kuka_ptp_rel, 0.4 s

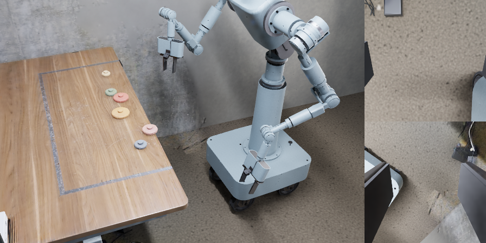R joints 159 -88 -97 -107 14 135 -21, 520 -235 80, 9 8 -99, 60 -80 -1, 53. L joints -87 -89 102 -101 14 46 -17, 352 409 -324, 32 1 -95, -1 -100 -1, 88. Base. Camera 1238 1586 1154, -32 -74 -59, -92 40 0

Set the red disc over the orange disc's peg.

R: GRIP(52.3)
SET_base({forward 18.3, left 7.3, turn_left 0.39})
